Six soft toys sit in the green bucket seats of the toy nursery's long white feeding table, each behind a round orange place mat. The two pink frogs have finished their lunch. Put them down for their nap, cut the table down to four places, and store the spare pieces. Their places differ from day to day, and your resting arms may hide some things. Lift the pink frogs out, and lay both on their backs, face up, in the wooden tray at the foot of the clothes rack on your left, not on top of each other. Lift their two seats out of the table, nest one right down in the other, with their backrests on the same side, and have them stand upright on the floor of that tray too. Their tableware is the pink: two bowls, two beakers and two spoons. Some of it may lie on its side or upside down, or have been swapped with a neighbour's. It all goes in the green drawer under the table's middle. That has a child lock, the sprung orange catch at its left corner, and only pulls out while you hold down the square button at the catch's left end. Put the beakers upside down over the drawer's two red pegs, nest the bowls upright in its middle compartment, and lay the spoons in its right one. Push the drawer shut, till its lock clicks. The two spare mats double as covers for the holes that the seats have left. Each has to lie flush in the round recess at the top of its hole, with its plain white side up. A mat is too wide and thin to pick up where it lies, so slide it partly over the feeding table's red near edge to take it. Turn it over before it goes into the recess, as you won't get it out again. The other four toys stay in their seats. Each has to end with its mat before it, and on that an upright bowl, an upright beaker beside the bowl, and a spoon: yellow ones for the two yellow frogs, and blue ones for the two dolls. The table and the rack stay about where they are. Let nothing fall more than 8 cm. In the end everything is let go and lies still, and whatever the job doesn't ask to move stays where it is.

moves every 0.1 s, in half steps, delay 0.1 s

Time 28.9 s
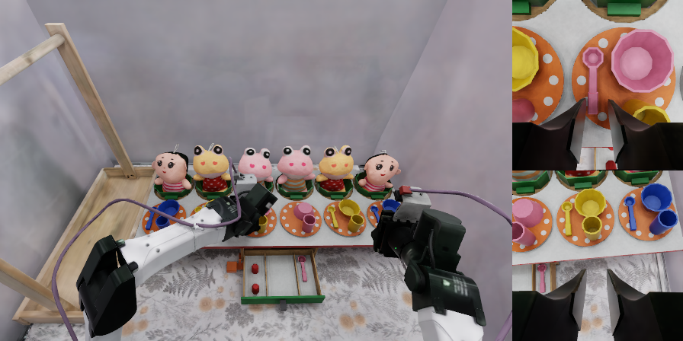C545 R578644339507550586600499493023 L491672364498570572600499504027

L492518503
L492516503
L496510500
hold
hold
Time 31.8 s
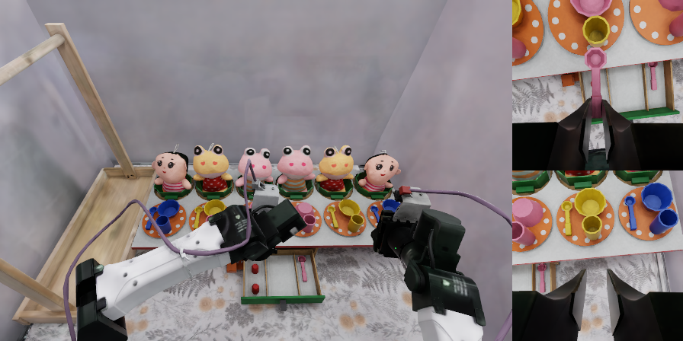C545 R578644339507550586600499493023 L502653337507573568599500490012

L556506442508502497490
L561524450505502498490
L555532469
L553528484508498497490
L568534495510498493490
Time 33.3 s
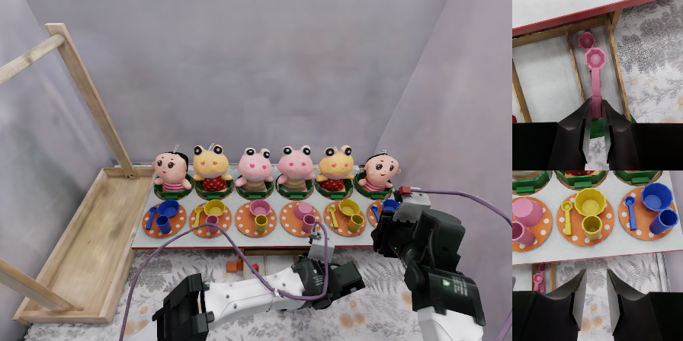C545 R578644339507550586600499493023 L538689327513574566598501480012

L513470499508502492490
L512472499507502494490
L510474498506500496490
L506474496506500496490
L504476500506500496490
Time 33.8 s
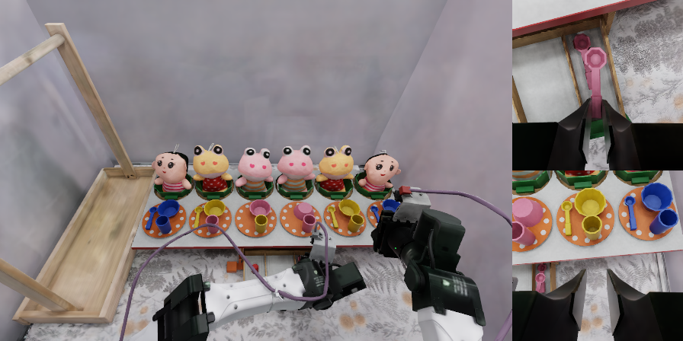C545 R578644339507550586600499493023 L540688327515573567598499479012

L499482502
L498484505
L498486505
L498486504
L498488504
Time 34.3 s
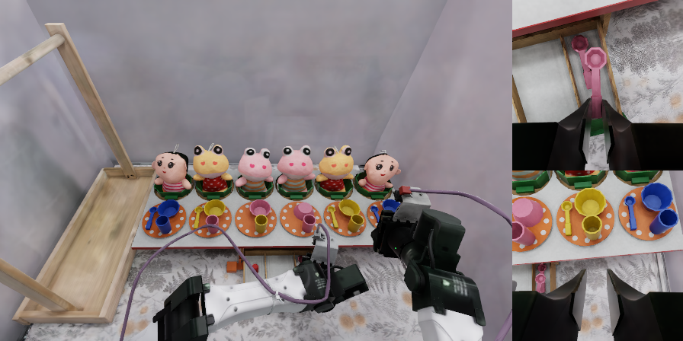C545 R578644339507550586600499493023 L540687327515571568598500479012

L499488502
L499488502
L499492502
hold
hold
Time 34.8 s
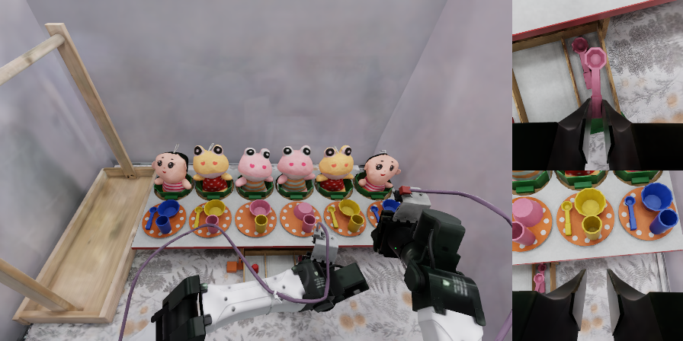C545 R578644339507550586600499493023 L540685327516571569598499479012

L500506500
L500506500
L500506500
L500506500
L500506500
L501506498
L501506498
L501506498
L500506500
L500526500
L501548498
L499564497
L502566496
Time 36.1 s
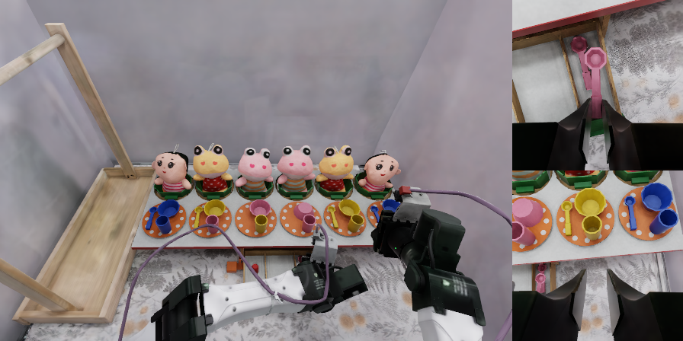C545 R578644339507550586600499493023 L540688327515571569598499479012

L507554499
L510548502
L508536501
L504528500
L503522499
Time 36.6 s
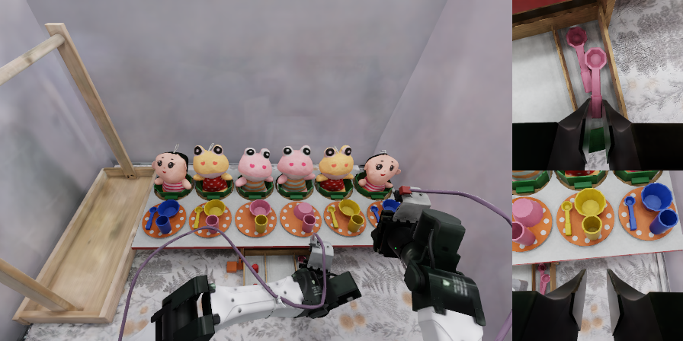C545 R578644339507550586600499492023 L540696327516571569598498479012

L498522499
L498522499
L498522499
L498520499
L499518497
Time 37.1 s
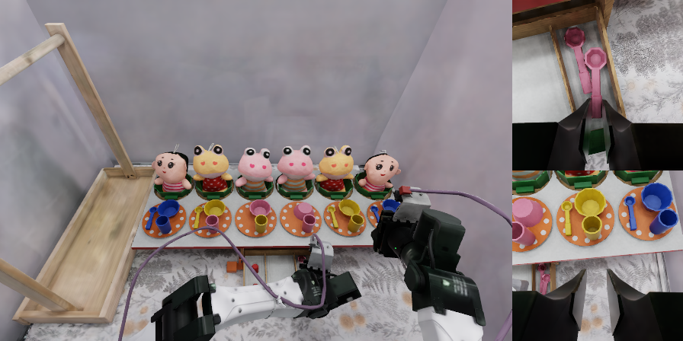C545 R578644339507550586600499492023 L540696327517570569598498479012

L498516499
L498516499
L498514499
L499512497
L497510497
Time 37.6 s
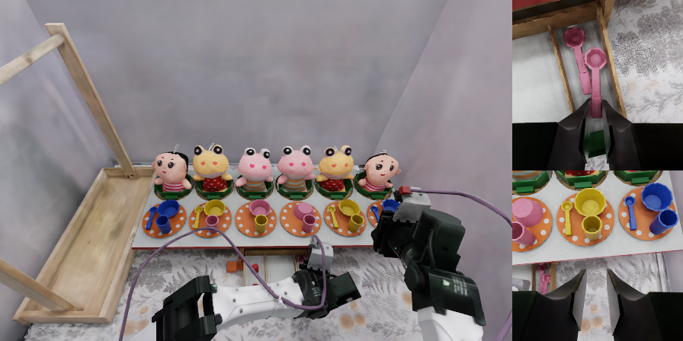C545 R578644339507550586600499492023 L540697327516570569598498479012

L497508497
L497508497
L497508497
L497508497
L497508497
L497508497
L497508497
L497508497
L497508497
L497506497498500504514
L498506495497500503509
L498506495497500503508
L498504495
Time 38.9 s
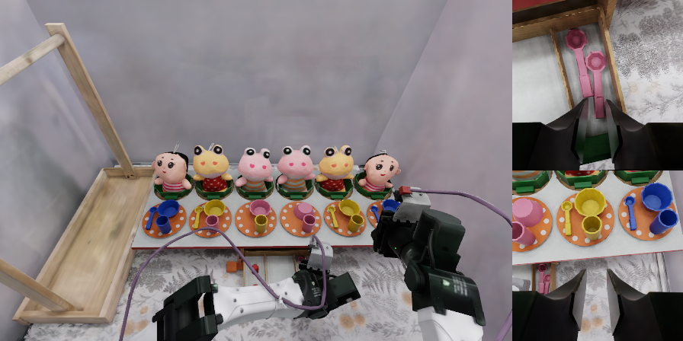C545 R578644339507550586600499492023 L540698328516570570598498480022

L499502493
L501502494
L501500494
L501500494
L500466491
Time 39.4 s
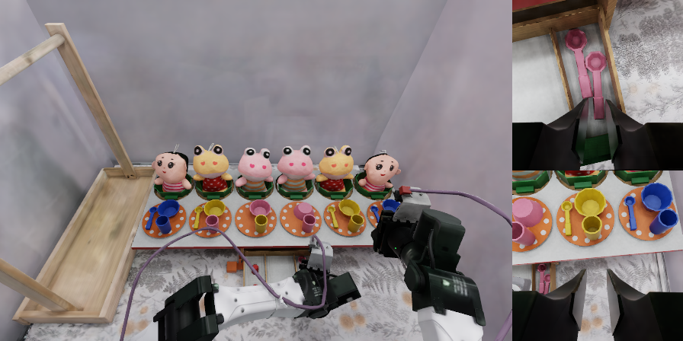C545 R578644339507550586600499492023 L540698328515570570598498480021

L497434488
L482390505500504500500
L468350523
L453326558508504492500
L441300585510504487500
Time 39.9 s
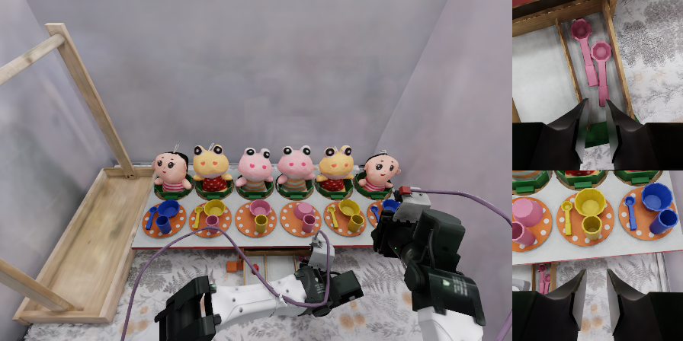C545 R578644339507550586600499492023 L537694325512575565597505477021

L437298603512502481500
L442310603515502480500
L451342586516504483500
L457368568515506487500
L450376574515506487500
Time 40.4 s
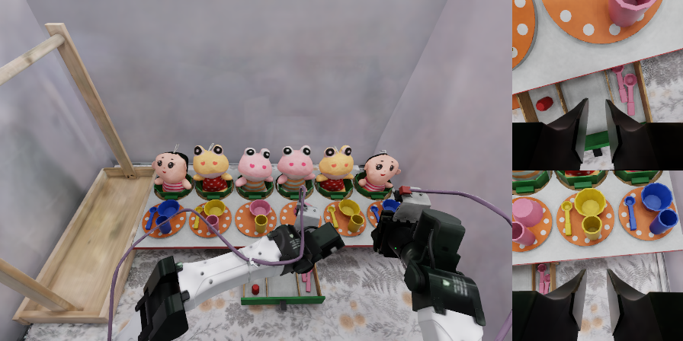C545 R578644339507550586600499492023 L527675340513576564597504476021

L442366588515506485500
L439360595517504481500
L439360595520504480500
L444370587520506480500
L449382580521508483500
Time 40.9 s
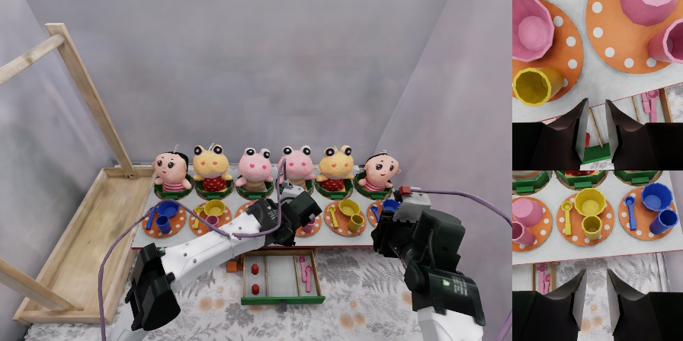C545 R578644339507550586600499492023 L516669353513578561596505473021

L443394591521508481500
L435402604521508481500
L441408601524506480500
L450416589526506481500
L476420559525506483500
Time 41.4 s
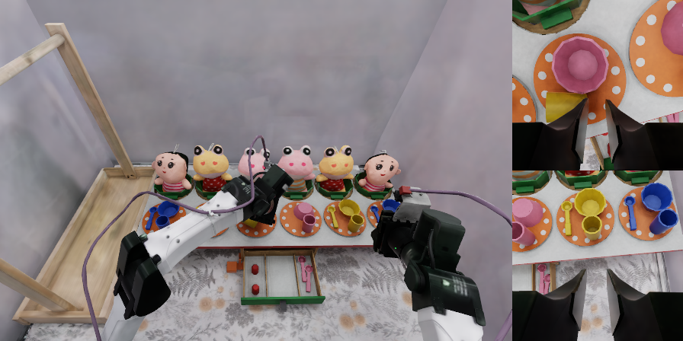C545 R578644339507550586600499492023 L504667367516579559595503470021

L494418539525506483500
L506410527526504481500
L505410524526500481500
L502410525525498483500
L500410524527498483500
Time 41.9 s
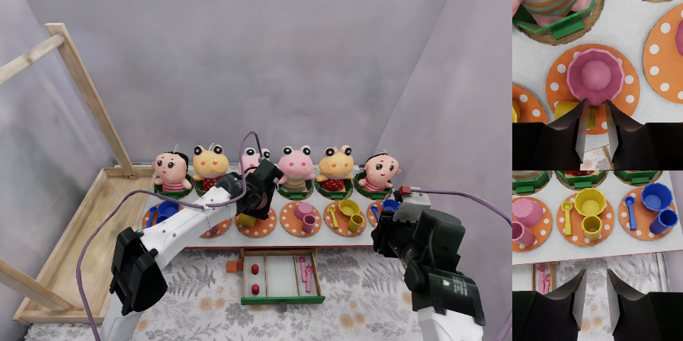C545 R578644339507550586600499492023 L502668370518579558594502467021

L501414522524498484500
L501426518522498485500
L500448515517496490500
L499478513509496495500
L497506507
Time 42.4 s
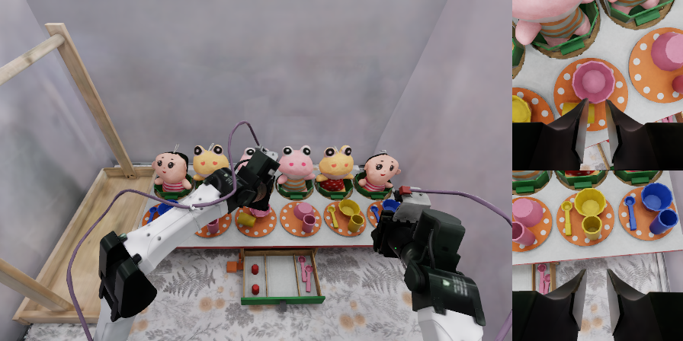C545 R578644339507550586600499492023 L503655372525570566594498467021

L497522503498498505500
L497522503496498505500
L497520501
L499518502
L500516500
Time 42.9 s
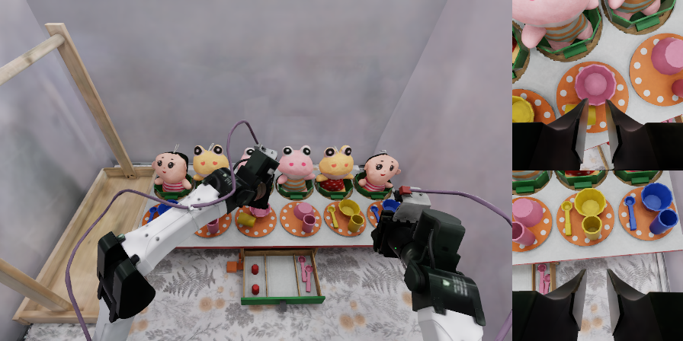C545 R578644339507550586600499492023 L502655372524569568595498468021

L500516500
L500514500
L500510500
L498504499
hold
L498494499
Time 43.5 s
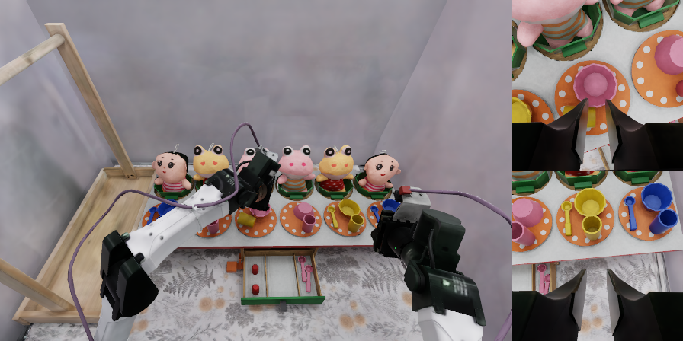C545 R578644339507550586600499492023 L503657373523571567595499468021

L498494499
L500494500
L502492501
L502492501
L502492501
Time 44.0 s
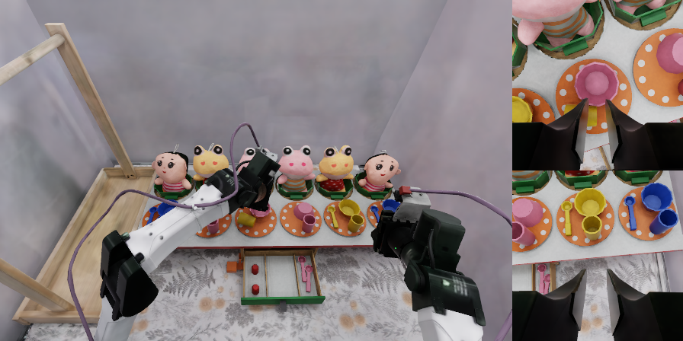C545 R578644339507550586600499492023 L502657372523571566595500468021

L502494501
L502496501
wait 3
L500498500500500500540
L500498500500500500540
L500498500500500500540
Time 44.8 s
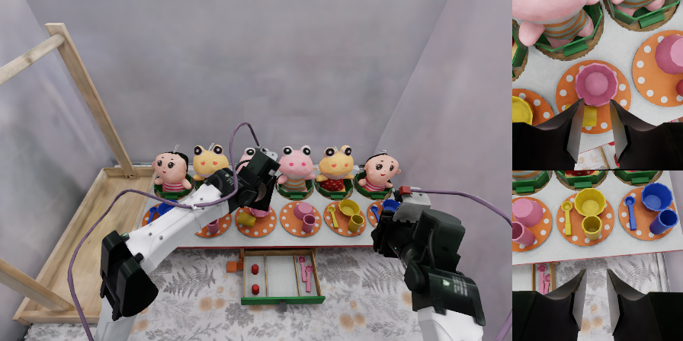C545 R578644339507550586600499492023 L502657373523571567595499468045

L501502498500500500530
L501504498500500500525
L501504498500500500513
L501504498
L501504498
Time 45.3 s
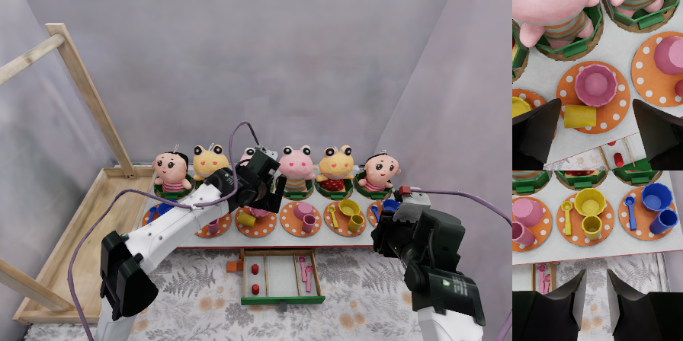C545 R578644339507550586600499492023 L502656373523571567595499468088

L501504498
L502514505
L503524512
L505530518
L507534523
L507540525
L509548524
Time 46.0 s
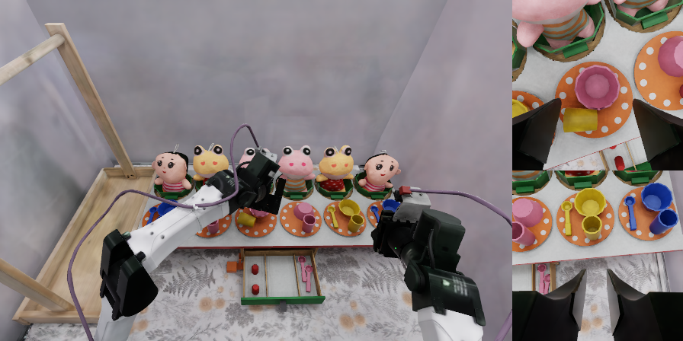C545 R578644339507550586600499492023 L502659374523571567595499468088

L511552520
L512554516
L511552514
L511548514
L510532513
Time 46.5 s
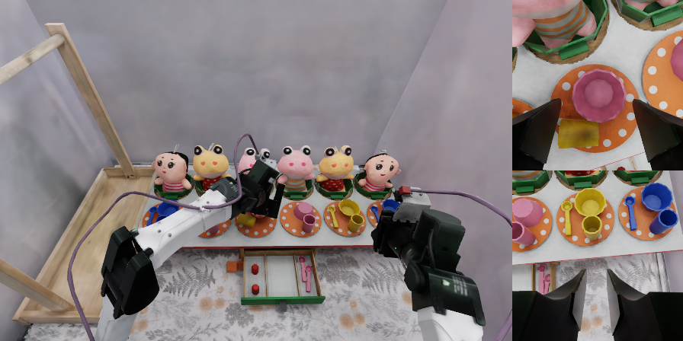C545 R578644339507550586600499492023 L502668375522571566595500469088

L510520513
L509512510
L508512508
L507514505
L505514504
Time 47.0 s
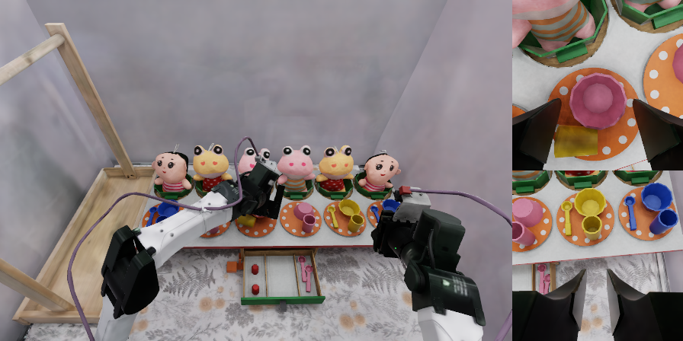C545 R578644339507550586600499492023 L503669377523570568595499469088

L503514503
L502512501
L502508501
hold
hold
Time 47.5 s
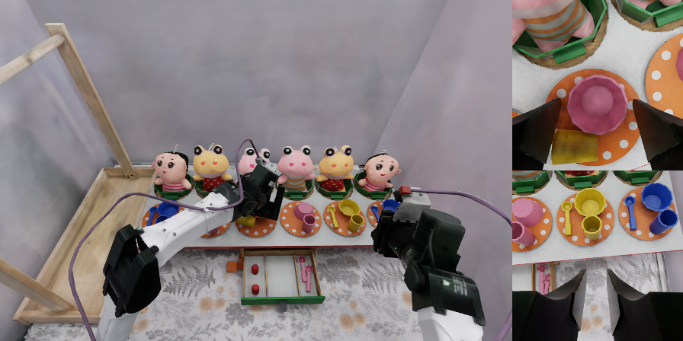C545 R578644339507550586600499492023 L503671377523571567595499468088

L500496500
L500496500
L500496500
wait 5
L500496500500500500460
L500496500500500500460
L500496500500500500460
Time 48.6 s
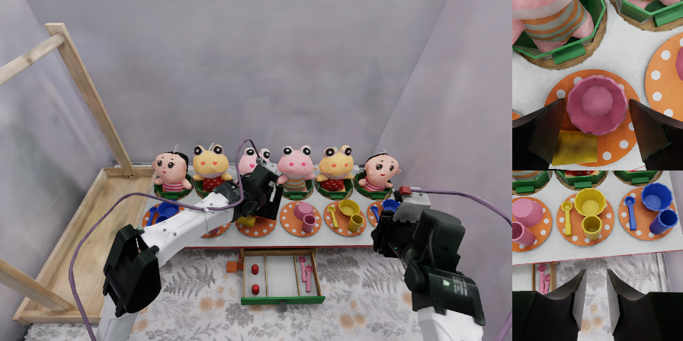C545 R578644339507550586600499492023 L504671377523571567595499468073

L500496500500500500460
L500496500500500500460
L500496500500500500460
hold
hold
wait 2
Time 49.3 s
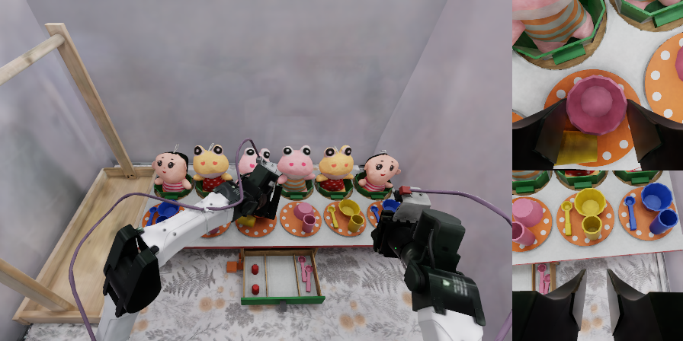C545 R578644339507550586600499492023 L504671377523571567595499468069

hold
hold
hold
L499476502
L499450506
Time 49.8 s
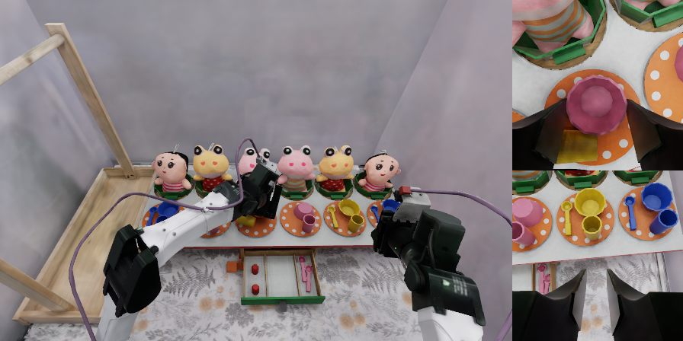C545 R578644339507550586600499492023 L504671377523571567595499468069

L500428509
L497426507
L500440489496502505490
L508458471492506508490
L529480439489514510490
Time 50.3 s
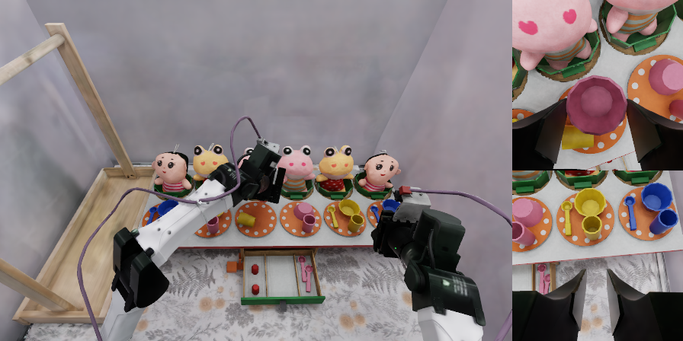C545 R578644339507550586600499492023 L506654380526567570595496468069

L549492414489518510490
L556502402491522511490
L557506405492522508490
L544510414495518507490
L533508420497516503490
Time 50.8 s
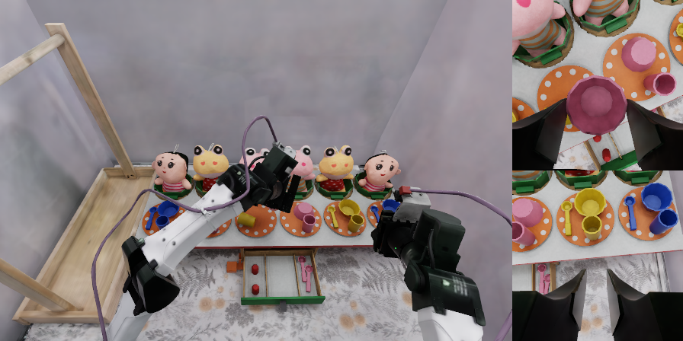C545 R578644339507550586600499492023 L514651368531570565591499458069

L527512409499516502490
L531496400504518495490
L532482407510518487490
L532474422512514481490
L526494435512512481490
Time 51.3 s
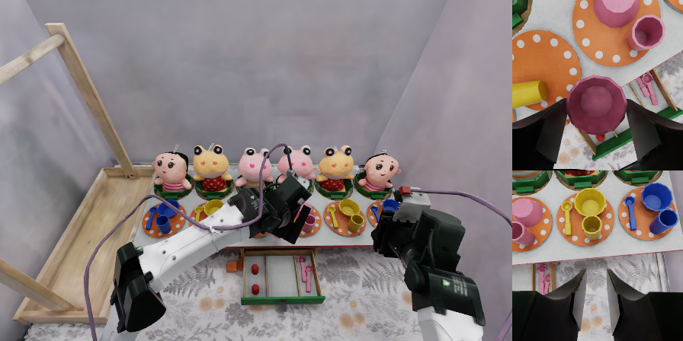C545 R578644339507550586600499492023 L518660350532576556585503448069

L525516437509510484490
L524560434508512486490
L526586431508512486490
L525594443509510484490
L526584461510506482490
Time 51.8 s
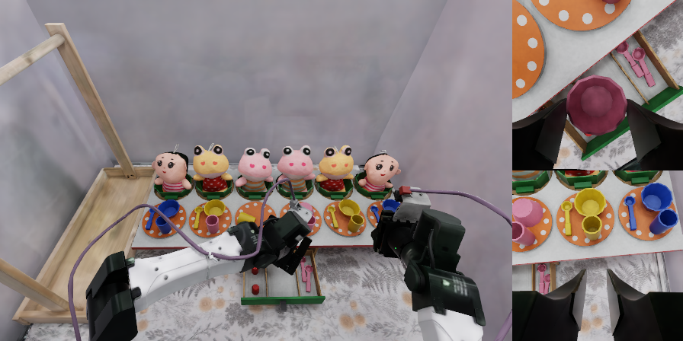C545 R578644339507550586600499492023 L518675337536577553580503440069

L530550481511502479490
L528528491512500477490
L526504496511498479490
L521492498510498482490
L516484498508496486490
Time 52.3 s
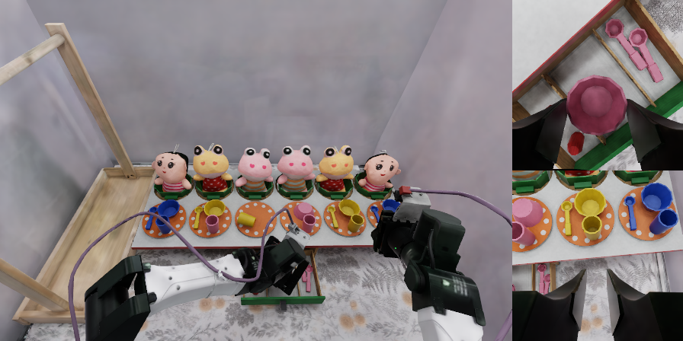C545 R578644339507550586600499492023 L520689333540575553578502437069

L511484496507496490490
L505486493506496492490
L503488493503496493490
L502488495503498493490
L501486498502498495490
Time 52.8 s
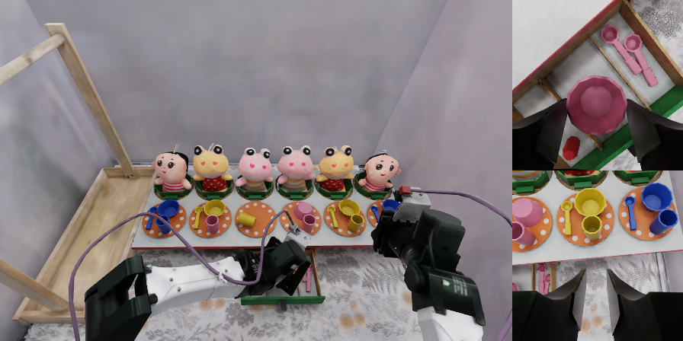C545 R578644339507550586600499492023 L521689332542573554578500438069

L502484501
L501488503
L500496500
hold
L498504499
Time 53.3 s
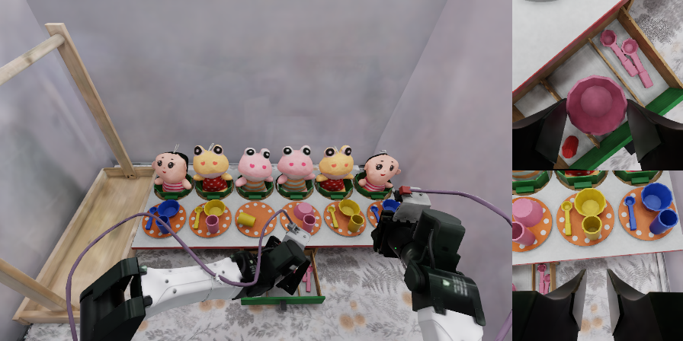C545 R578644339507550586600499492023 L522687332544570556579499439069

L499504497
L498504499
L498504499
L498504499
L498504499
L498504499
L498504499
L499520497
L499534497
L501546498
L503552499
L508552501
L510554502
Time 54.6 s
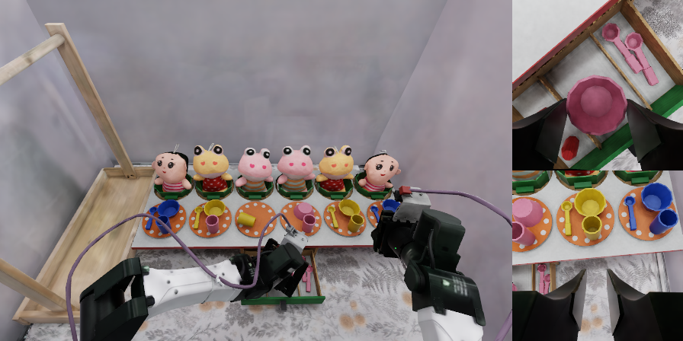C545 R578644339507550586600499492023 L521690332544571556579499439069

L508548501
L506538501
L506528501
L506524501
L504524500
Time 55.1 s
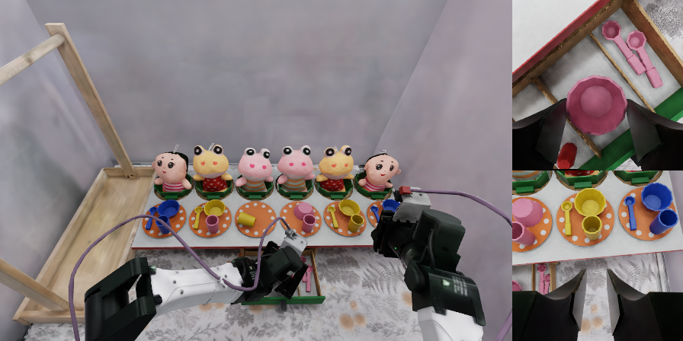C545 R578644339507550586600499492023 L521693332544570556579499439069

L503526499
L503524499
L501520498
L501508498
hold
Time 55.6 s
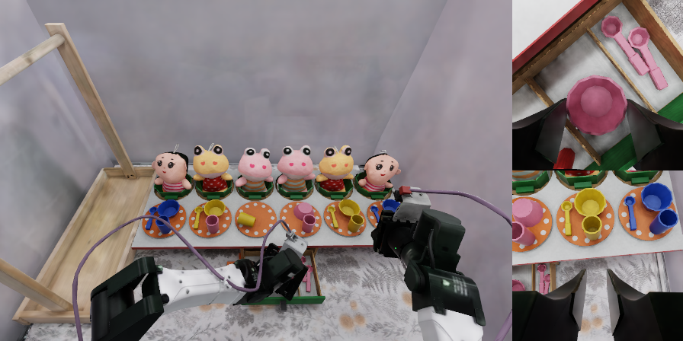C545 R578644339507550586600499492023 L522696332544571555579499439069

hold
hold
hold
R500500500500500500540 L500498500502500501514
R500500500500500500540 L500500500502500501513
R500500500500500500540 L500500500502500501513
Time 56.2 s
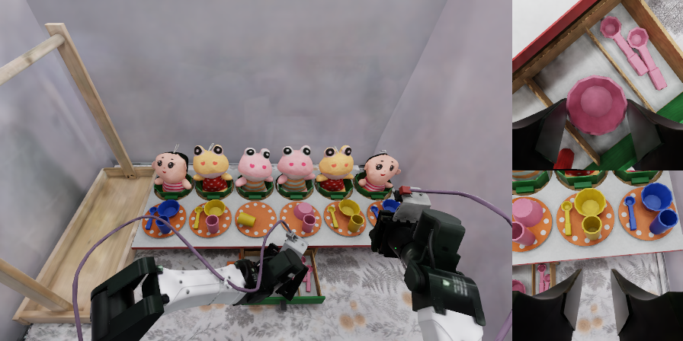C545 R578644339507550586600499492046 L522696332544571555579499439075

R500500500500500500529
R500500500500500500524
R500500500498500499513
hold
hold
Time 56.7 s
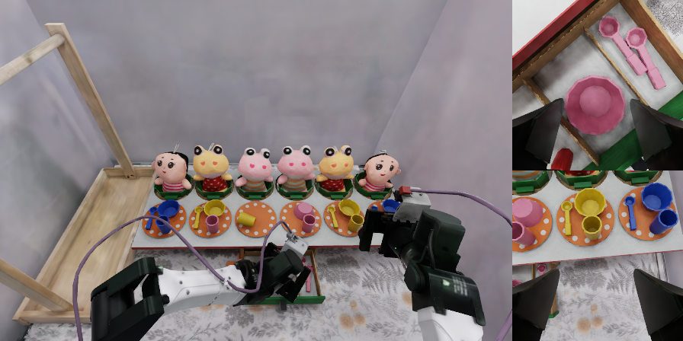C545 R578644339507550586600499492088 L522696332544571556579499439081

hold
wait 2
L496468498
L493438495
R485502515497502501500 L489412495493496497500
R467508529495502502500 L487382499487492490500
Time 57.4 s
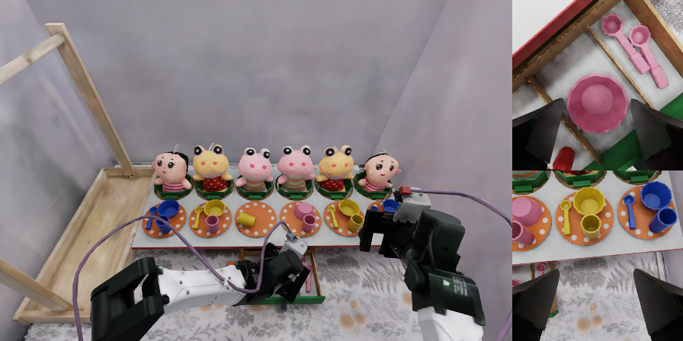C545 R579644339508551586600499492088 L521696332542572555579501439081

R436522557490504502500 L484374506472482479500
R420534578485510504500 L478382510456474470500
R406538599485516504500 L462398516438464466500
R406534610487524505500 L452410516427458463500
R411528609489528504500 L451410507418456462500
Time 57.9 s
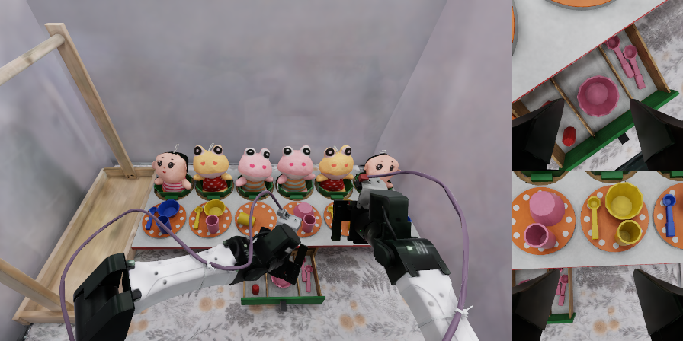C545 R562653351503563578600498497088 L519680336544575549586482451081

R415522605493528506500 L457402499416456457500
R427512592498526505500 L461394494415458454500
R435514579498522505500 L463394490413458453500
R449512556498518505500 L462394488412458453500
R460510541496514505500 L463394486412458453500
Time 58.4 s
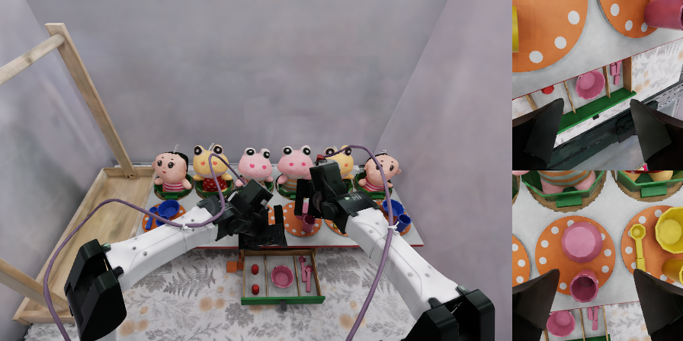C545 R544659369509570571599498489088 L511668343550581529586450493081

R480506520497512503500 L465396485412458453500
R493504506497510501500 L467396486410458452500
R500504496498508499500 L470396489412460453500
R502502495 L472396490415462454500
R500502496 L476402490423466457500
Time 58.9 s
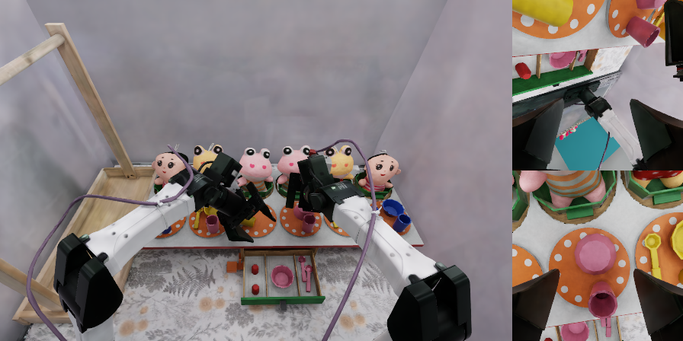C545 R541660374511571569599499485088 L503654347564576511566438542081

L479410489430470461500
L485420485441478465500
L487426485452482470500
L491436481467490477500
L492446479475496482500
